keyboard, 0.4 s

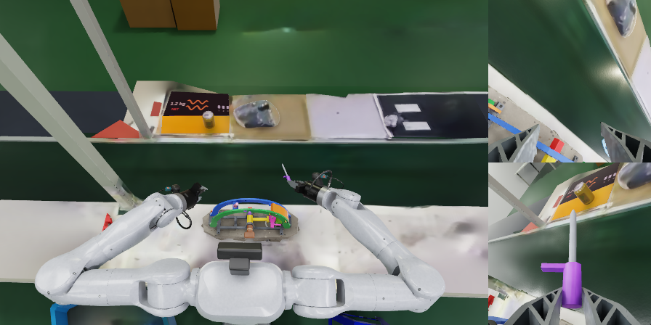R 164 1037 556, -68 42 61, 70 63 34, 13. L -185 1043 507, 43 71 57, 55 -70 46, 45. Camera 1317, -2 85 53, 100 2 0

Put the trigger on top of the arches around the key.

R> x13 L> a42 f13 s11 q3 j1
